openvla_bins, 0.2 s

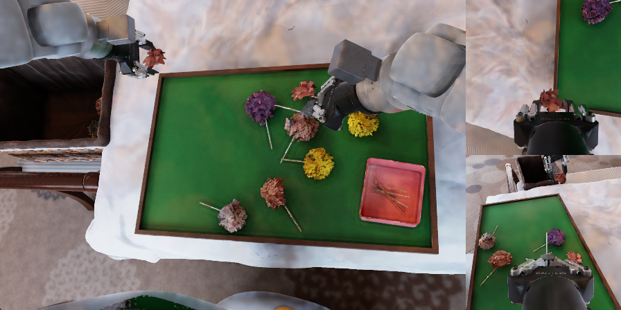R 128 -78 757, -36 7 93, 32 -93 20, 1. L -174 -210 933, 36 -1 93, 6 100 -1, 48. Camera 914, -28 -29 -91

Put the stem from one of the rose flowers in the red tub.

128 128 128 128 128 128 0 48 125 169 128 113 120 9
